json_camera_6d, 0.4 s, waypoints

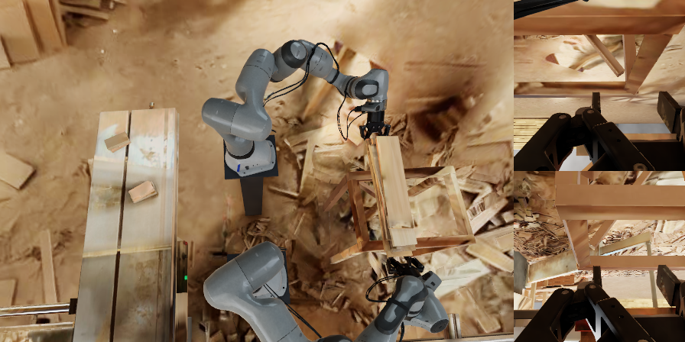R 553 -125 1567, 5 94 35, 100 -6 3, 56. L 589 352 1391, -5 -48 88, -100 5 -3, 56. Camera 1355, 0 -35 -94
{"right": {"position": [0.553, -0.125, 1.567], "rotation": [-0.045, -0.345, 0.938, 0.998, -0.061, 0.025], "gripper": 0.056}, "left": {"position": [0.589, 0.352, 1.391], "rotation": [0.032, 0.878, 0.477, -0.998, 0.052, -0.027], "gripper": 0.056}}

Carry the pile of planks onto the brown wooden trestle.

{"right": {"position": [0.550, -0.105, 1.619], "rotation": [-0.044, -0.329, 0.943, 0.998, -0.066, 0.023], "gripper": 0.056}, "left": {"position": [0.582, 0.357, 1.448], "rotation": [0.039, 0.870, 0.491, -0.998, 0.060, -0.027], "gripper": 0.056}}
